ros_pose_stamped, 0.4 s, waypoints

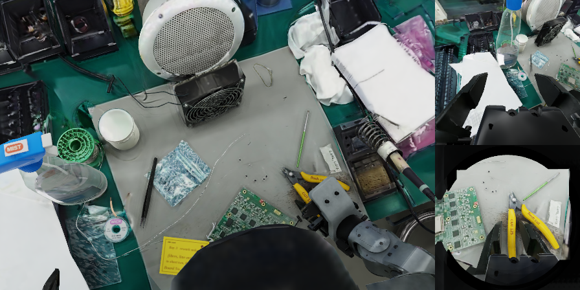R 154 -158 12, 65 26 -71, 36 -93 -1, 28. L 156 281 185, 77 -30 -57, -34 -94 4, 82. Camera 113 26 714, 25 -8 -96, -29 -96 0
right_pose: {position: {x: 0.1537, y: -0.1579, z: 0.0120}, orientation: {x: -0.910, y: -0.166, z: -0.373, w: 0.074}}
right_gripper: {position: 0.0284}
left_pose: {position: {x: 0.1561, y: 0.2810, z: 0.1848}, orientation: {x: 0.875, y: -0.144, z: 0.453, w: 0.095}}
left_gripper: {position: 0.0818}

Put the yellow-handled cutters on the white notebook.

right_pose: {position: {x: 0.1535, y: -0.1592, z: 0.0036}, orientation: {x: -0.910, y: -0.170, z: -0.372, w: 0.072}}
right_gripper: {position: 0.0276}
left_pose: {position: {x: 0.1560, y: 0.2811, z: 0.1849}, orientation: {x: 0.875, y: -0.144, z: 0.453, w: 0.095}}
